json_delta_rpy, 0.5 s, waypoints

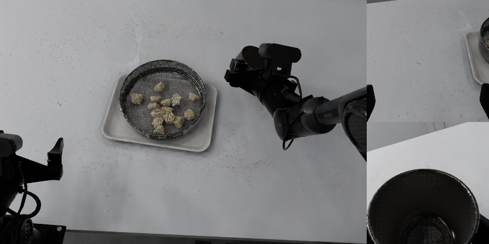R 421 -115 103, 86 28 -43, 15 -93 -33, 75. L 172 307 143, 90 4 -44, -1 -100 -9, 105. Camera -97 -5 726, 50 4 -87, 9 -100 0

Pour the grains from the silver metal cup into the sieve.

{"right": {"position": {"x": -2.0, "y": -26.6, "z": -40.9}, "rotation": {"roll": -16.0, "pitch": -2.5, "yaw": 7.3}, "grip": 0.65}, "left": {"position": {"x": 0.0, "y": 0.0, "z": 0.1}}}
